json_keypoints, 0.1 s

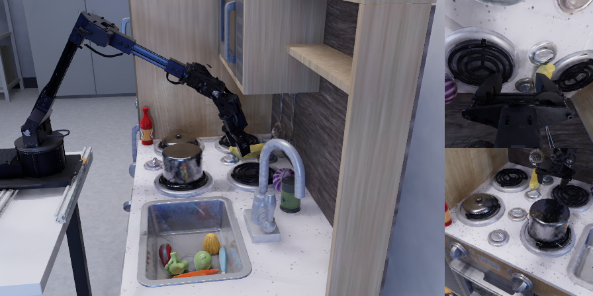R 445 3 67, 34 22 -91, -28 95 12, 52. Camera 291 -917 457, 12 91 -39, 99 -13 0
{"arm": {"points": [403.7, -22.9, 177.2, 455.0, -31.3, 63.2, 434.7, 37.1, 71.7]}}

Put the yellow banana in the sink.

{"arm": {"points": [409.2, -0.9, 173.1, 464.2, -5.9, 60.6, 442.1, 62.5, 70.2]}}
